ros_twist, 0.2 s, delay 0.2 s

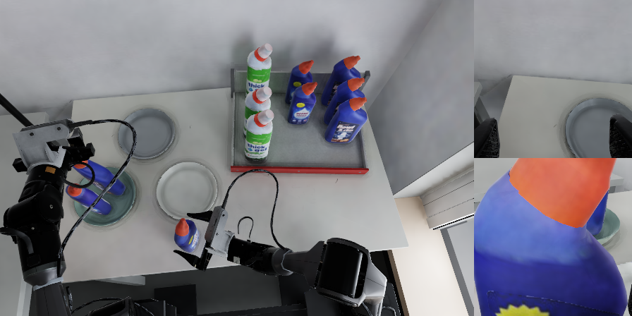R 180 130 110, 36 91 -22, 93 -37 -1, 93. L 354 353 346, 87 14 -47, 16 -99 0, 65. Camera 18 12 974, 39 -3 -92, -8 -100 0

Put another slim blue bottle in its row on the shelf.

right_twist: {linear: {x: 0.000, y: 0.000, z: 0.000}, angular: {x: -0.02, y: 0.01, z: 0.00}}
right_gripper: {position: 0.053}
left_twist: {linear: {x: 0.000, y: 0.000, z: 0.000}, angular: {x: 0.00, y: 0.00, z: 0.00}}
left_gripper: {position: 0.066}
